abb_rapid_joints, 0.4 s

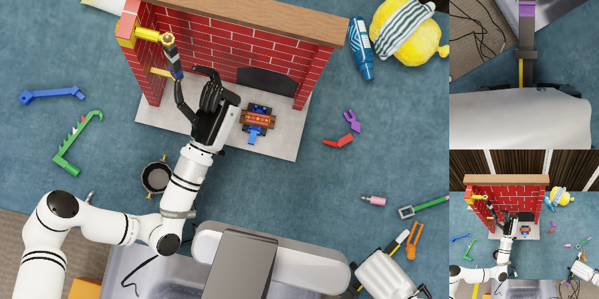R joints 21 -76 -20 -63 -116 77 -9, 221 -333 15, -2 2 -100, 53 85 1, 37, tips -13 71 129, -12 129 135, -17 90 80, -35 89 75, -54 94 72. L joints -59 -113 -24 -79 59 87 -178, 496 119 320, 58 77 26, 80 -60 1, 28, tips 21 70 129, 23 121 135, 24 86 78, 40 87 71, 58 93 65. Camera 195 -17 1360, 17 4 -98, 21 -98 0
T_ROB_R: MoveAbsJ [21.5,-76.2,-19.5,-62.6,-116.3,76.6,-8.6], vmax, fine, tool0;
T_ROB_R: g_MoveTo 36.5;
T_ROB_R: Set_thumb [-12.9,71.2,129.3];
T_ROB_R: Set_index [-11.7,129.4,135.4];
T_ROB_R: Set_middle [-17.1,89.7,80.4];
T_ROB_R: Set_ring [-34.9,89.0,75.3];
T_ROB_R: Set_little [-54.0,94.4,72.1];
T_ROB_L: MoveAbsJ [-59.3,-113.3,-24.0,-78.9,59.3,87.3,-177.8], vmax, fine, tool0;
T_ROB_L: g_MoveTo 27.7;
T_ROB_L: Set_thumb [20.7,70.4,129.1];
T_ROB_L: Set_index [23.5,120.6,135.1];
T_ROB_L: Set_middle [23.7,85.7,78.5];
T_ROB_L: Set_ring [40.4,87.0,70.8];
T_ROB_L: Set_little [58.1,93.5,64.6];

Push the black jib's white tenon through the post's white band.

T_ROB_R: MoveAbsJ [21.0,-77.5,-19.3,-61.5,-115.8,76.3,-8.7], vmax, fine, tool0;
T_ROB_R: g_MoveTo 34.5;
T_ROB_R: Set_thumb [-12.9,71.7,129.2];
T_ROB_R: Set_index [-11.6,128.8,135.2];
T_ROB_R: Set_middle [-17.2,89.7,80.5];
T_ROB_L: g_MoveTo 34.1;
T_ROB_L: Set_thumb [20.6,70.8,129.0];
T_ROB_L: Set_index [23.5,120.3,135.0];
